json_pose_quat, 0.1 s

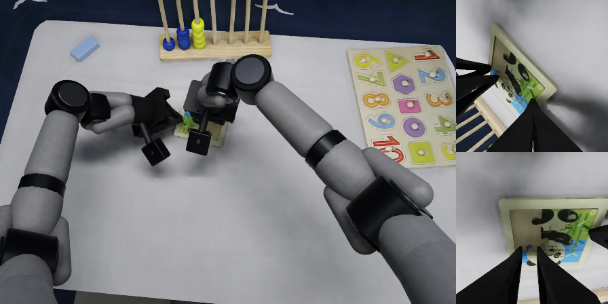R 506 72 24, 9 -1 -100, 26 97 1, 17. L 504 152 15, 20 -62 -76, -21 73 -65, 0. Camera 163 34 777, 33 1 -94, 1 -100 -1
{"right": {"position": [0.506, 0.072, 0.024], "rotation": [0.045, 0.131, 0.990, -0.001], "gripper": 0.017}, "left": {"position": [0.504, 0.152, 0.015], "rotation": [0.061, -0.134, 0.929, -0.340], "gripper": 0.000}}

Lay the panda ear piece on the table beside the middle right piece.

{"right": {"position": [0.507, 0.072, 0.020], "rotation": [0.048, 0.148, 0.988, 0.001], "gripper": 0.018}, "left": {"position": [0.494, 0.155, 0.000], "rotation": [0.047, -0.139, 0.934, -0.327]}}
